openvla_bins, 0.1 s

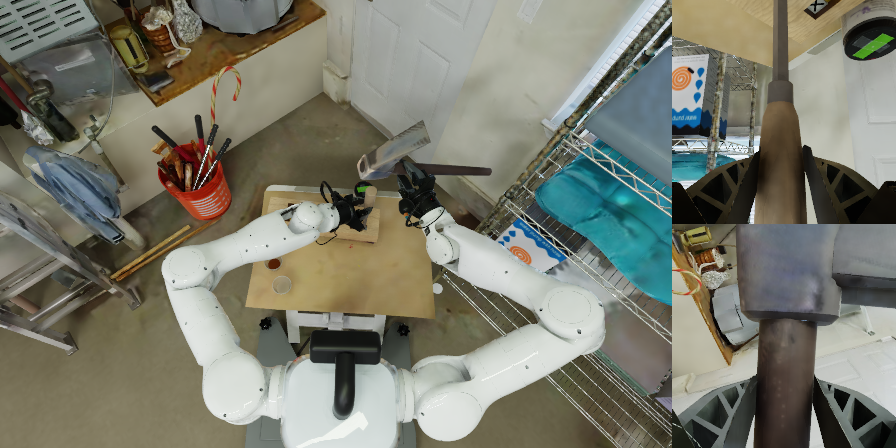R 180 -162 1020, -43 -84 34, 28 -48 -83, 33. L 103 -59 1151, 73 -23 64, -55 -75 36, 30. Camera 1220, 2 -45 -89

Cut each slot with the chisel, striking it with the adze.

129 127 121 118 113 136 0 128 129 129 128 128 128 0
